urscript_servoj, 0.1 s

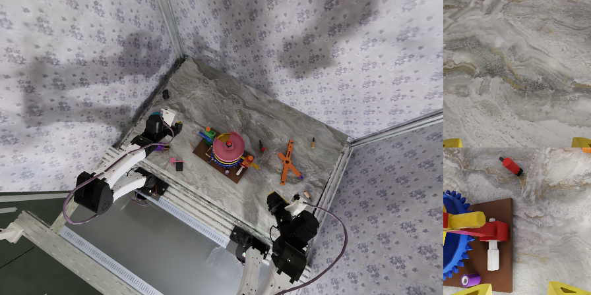R joints -3 52 58 -56 -22 20, 248 -254 233, 62 34 -70, -8 -87 -49, 27. L joints 3 68 32 -4 -1 1, 336 337 105, 76 9 -65, 10 -99 -3, 54. Camera 168 -44 942, 20 11 -97, 50 -87 0
servoj([-0.0581, 0.9079, 1.0189, -0.9689, -0.3889, 0.3447]) # right
rq_move(181) # right
servoj([0.0561, 1.1890, 0.5538, -0.0675, -0.0235, 0.0205]) # left
rq_move(108) # left

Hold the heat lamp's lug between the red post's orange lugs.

servoj([-0.0656, 0.9945, 1.1575, -1.1815, -0.2919, 0.1977]) # right
rq_move(180) # right
servoj([0.1091, 1.3116, 0.6613, -0.0644, -0.0918, -0.0767]) # left
rq_move(106) # left
